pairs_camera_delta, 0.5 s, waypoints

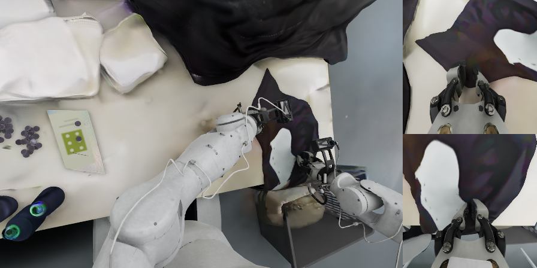R 363 87 858, -34 -39 85, 94 -14 31, 7. L 207 -58 801, 52 -24 82, 27 96 11, 12. Camera 717, 33 1 -94

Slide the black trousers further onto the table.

R: position x=+0 y=+0 z=+1 rotation rx=+0.0 ry=+0.1 rz=+0.0 grip=-1 | L: position x=-4 y=+2 z=+3 rotation rx=-0.2 ry=-0.8 rz=-0.1 grip=+1
